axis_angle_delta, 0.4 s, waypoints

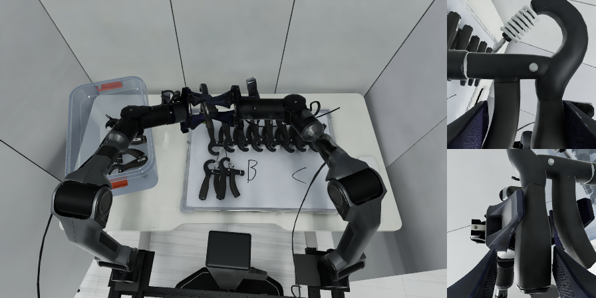R 379 54 334, 13 98 -18, -24 -14 -96, 47. L 412 78 296, 45 -84 -30, 37 -13 92, 59. Camera -89 6 961, 47 2 -88, 3 -100 -1

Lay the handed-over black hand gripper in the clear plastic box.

right position: -3.7 -3.4 -3.4; rotation: -0.97 0.21 -0.06 16.7; gripper: 4.7
left position: -3.3 12.0 1.5; rotation: 0.75 0.44 0.49 26.2; gripper: 1.7
